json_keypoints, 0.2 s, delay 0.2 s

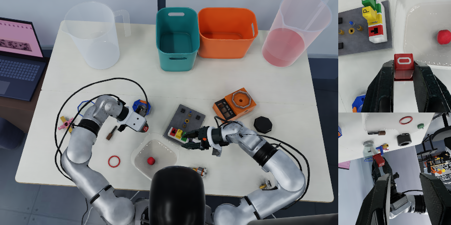R 243 -30 192, 0 83 -56, -98 12 18, 30. L 298 110 145, -12 -61 -78, -84 48 -24, 17. Camera -16 21 990, 41 1 -91, 5 -100 1
{"right": {"points": [243.5, -129.3, 259.9, 267.3, -33.0, 187.9, 218.9, -27.2, 196.8]}, "left": {"points": [313.0, 183.1, 238.7, 282.7, 118.6, 140.4, 313.5, 100.9, 149.4]}}

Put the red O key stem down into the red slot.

{"right": {"points": [243.5, -129.0, 260.0, 267.9, -32.8, 187.9, 218.3, -26.9, 197.0]}, "left": {"points": [307.4, 170.9, 251.9, 274.3, 76.3, 185.2, 293.1, 69.4, 188.6]}}
